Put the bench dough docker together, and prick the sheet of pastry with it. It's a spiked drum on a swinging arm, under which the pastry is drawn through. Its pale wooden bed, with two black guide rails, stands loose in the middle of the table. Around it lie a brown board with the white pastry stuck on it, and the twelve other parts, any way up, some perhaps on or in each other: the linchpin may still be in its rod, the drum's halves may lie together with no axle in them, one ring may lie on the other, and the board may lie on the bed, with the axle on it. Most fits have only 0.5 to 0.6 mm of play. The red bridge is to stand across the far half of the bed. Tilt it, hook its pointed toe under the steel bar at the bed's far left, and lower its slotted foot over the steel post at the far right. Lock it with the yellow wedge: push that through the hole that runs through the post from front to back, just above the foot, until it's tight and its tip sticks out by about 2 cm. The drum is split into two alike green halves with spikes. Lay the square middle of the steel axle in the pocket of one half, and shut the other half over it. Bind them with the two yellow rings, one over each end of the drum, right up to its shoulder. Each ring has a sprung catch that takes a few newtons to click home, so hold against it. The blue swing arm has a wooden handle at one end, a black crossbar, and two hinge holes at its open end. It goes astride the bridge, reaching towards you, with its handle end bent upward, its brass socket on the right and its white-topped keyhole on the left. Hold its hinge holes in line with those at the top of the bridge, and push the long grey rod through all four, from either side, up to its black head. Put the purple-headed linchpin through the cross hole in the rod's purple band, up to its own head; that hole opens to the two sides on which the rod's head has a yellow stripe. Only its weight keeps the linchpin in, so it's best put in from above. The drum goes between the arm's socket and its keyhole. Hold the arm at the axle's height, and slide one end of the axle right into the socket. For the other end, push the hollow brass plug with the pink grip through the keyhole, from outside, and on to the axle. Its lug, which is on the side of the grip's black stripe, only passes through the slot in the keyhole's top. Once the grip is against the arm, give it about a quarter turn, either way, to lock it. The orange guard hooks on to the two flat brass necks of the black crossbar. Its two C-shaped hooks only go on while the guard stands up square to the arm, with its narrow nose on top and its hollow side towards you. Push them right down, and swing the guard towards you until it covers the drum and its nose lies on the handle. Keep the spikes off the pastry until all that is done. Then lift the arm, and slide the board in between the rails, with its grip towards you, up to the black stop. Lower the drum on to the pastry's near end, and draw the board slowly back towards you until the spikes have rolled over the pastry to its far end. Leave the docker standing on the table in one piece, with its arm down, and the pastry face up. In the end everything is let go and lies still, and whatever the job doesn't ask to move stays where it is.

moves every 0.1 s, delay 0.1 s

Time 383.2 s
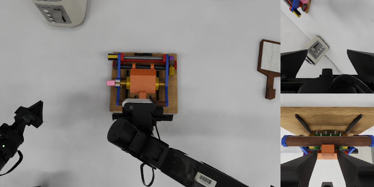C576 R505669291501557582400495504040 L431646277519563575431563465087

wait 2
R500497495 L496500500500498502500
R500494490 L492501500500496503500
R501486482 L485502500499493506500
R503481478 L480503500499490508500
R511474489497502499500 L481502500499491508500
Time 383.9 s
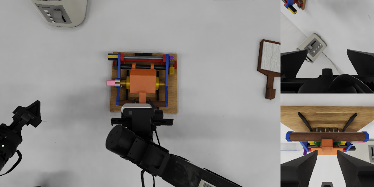C576 R505665286500557582400495503040 L427646278512564576430560461087

R520473502495503497500 L486501500499494506500
R517483505496503497500 L493500500500497503500
R520497509494502496500 L496500500
R526504515492502496500 L498500500
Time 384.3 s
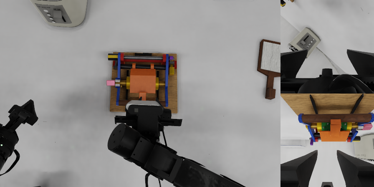C576 R510656286503559581400497507040 L423646278503565576430555455087

R530502520492502497500
R529504518493501497500
R530508516492501497500
R531511515492501498500
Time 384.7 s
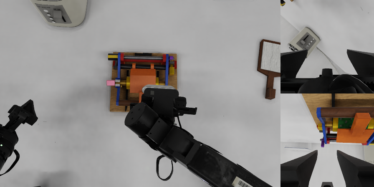C576 R521656293509565575401501511040 L423646278502565576430555455087

R520508510494500499500
R520507509494500499500
R525508510494500500500
R534509513493502499500
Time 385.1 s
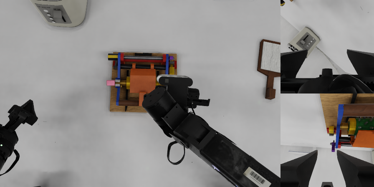C576 R532659298513570570401504513040 L423646278502565576429555455087

R521507508495500500500
R521507506495500500500
R526507507494500501500
R534507509494501501500
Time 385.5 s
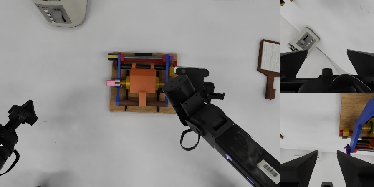C576 R543661302515574565402506516040 L423646278502565576429555455087

R522506505495500501500
R521506503496499502500
R527507503495499502500
R535506505495500502500
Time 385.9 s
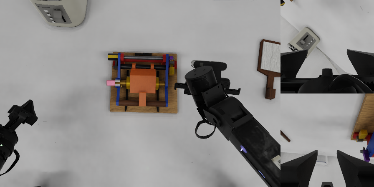C576 R554663304516578560402507518040 L423646278502565576429555455087

R521504503496499502500
R520504501497499502500
R527506500496499503500
R536506500496501503500
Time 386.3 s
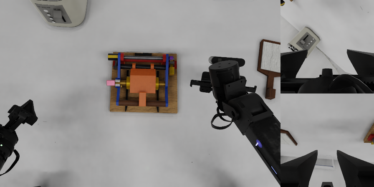C576 R566664305516581556402506520040 L423646278502565576429555455087

R521504500498499502500
R520503498498499503500
R526503497498499504500
R535504496498500504500
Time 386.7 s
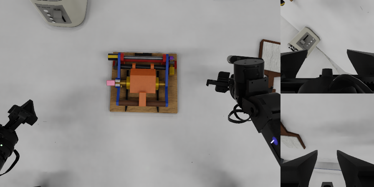C576 R577666304516583553402505522040 L423646278502565576429555455087

R521504497499498503500
R520502496500498503500
R525502494500499503500
R533502492500500503500
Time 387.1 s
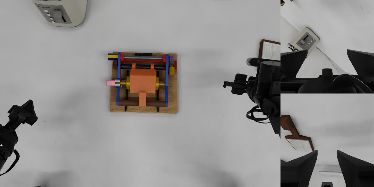C576 R589667302514584552403503523040 L423646278502565576429555455087

R520502495500498503500
R519501493501498503500
R524502490501498504500
R531502488502500503500
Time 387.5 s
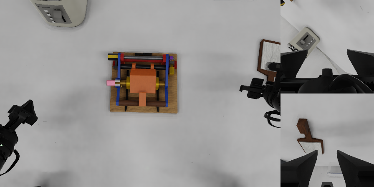C576 R600668298513585551403500525040 L423646278502565576429555455087

R518501493502498503500
R511506495502498502500
R510511496502498502500
R511512495502499502500
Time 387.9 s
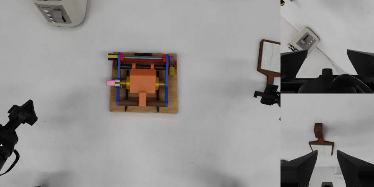C576 R609670294513585552403499526040 L423646278502565576429555455087

R509509498502498502500
R506508499502498502500
R502505500502498502500
R499505501502498502500
